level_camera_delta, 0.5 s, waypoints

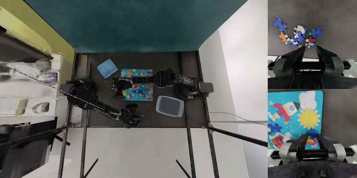R -119 787 165, 1 100 -2, -100 1 3, 25. L -20 780 -97, -1 100 0, 99 1 11, 34. Camera 807, -2 98 20, 100 2 0

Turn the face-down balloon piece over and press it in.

R499500500500500500515 L500500500500500500499
